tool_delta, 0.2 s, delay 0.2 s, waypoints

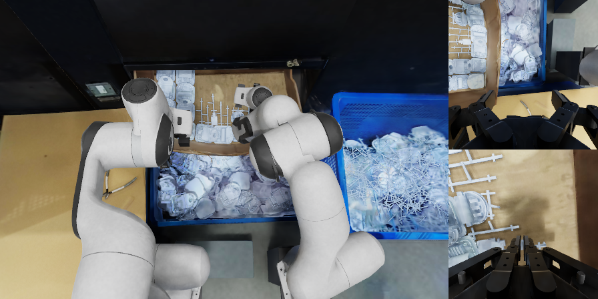R 117 1197 679, -1 87 49, 15 -48 86, 5. L -168 867 324, 1 100 -1, 1 -1 -100, 85. Camera 1622, -1 94 35, 100 1 0

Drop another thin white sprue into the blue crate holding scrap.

R498492486500499498496
